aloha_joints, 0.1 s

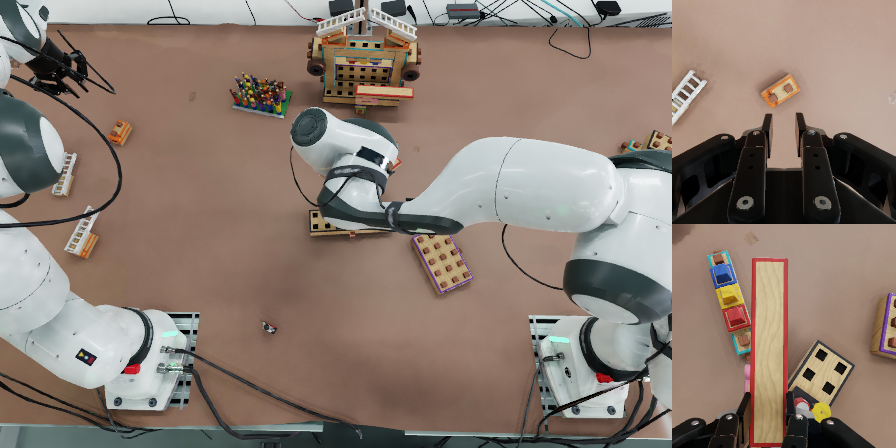R joints 70 34 -10 -91 -10 115 117, 357 15 136, 13 -28 -95, -79 -61 7, 31. L joints -28 19 50 -114 -21 129 -8, 583 708 210, 8 1 -100, 64 -77 5, 23. Camera -49 58 1044, 33 1 -95, 1 -100 -1
[-0.493, 0.334, 0.873, -1.996, -0.362, 2.254, -0.143, 0.26, 1.215, 0.598, -0.177, -1.587, -0.179, 2.001, 2.048, 0.35]

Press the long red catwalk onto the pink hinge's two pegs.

[-0.493, 0.334, 0.873, -1.996, -0.362, 2.254, -0.143, 0.26, 1.209, 0.660, -0.175, -1.520, -0.178, 1.990, 2.038, 0.00]
